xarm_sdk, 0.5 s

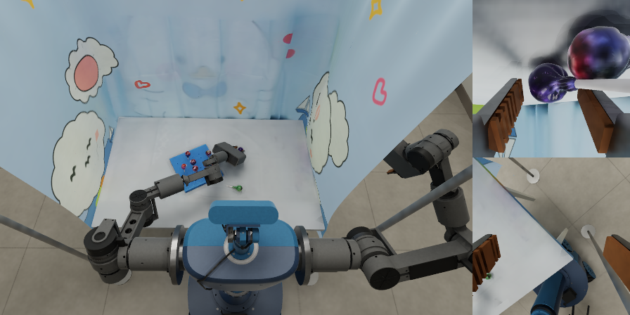R 300 -494 382, 30 1 -95, -67 -71 -22, 68. L 572 -11 26, 61 -44 -66, 59 81 0, 36. Camera -174 26 1229, 50 -2 -86, 0 -100 2
right.set_servo_cartesian([299.8, -494.1, 381.6, -167.0, -12.0, -46.3])
right.set_gripper_position(850)
left.set_servo_cartesian([572.1, -11.3, 26.2, -180.0, 48.7, 144.0])
left.set_gripper_position(448)

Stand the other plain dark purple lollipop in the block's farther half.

right.set_servo_cartesian([299.8, -494.0, 381.6, -167.0, -12.0, -46.3])
left.set_servo_cartesian([577.4, -16.6, 18.0, -179.8, 48.7, 144.2])
left.set_gripper_position(399)
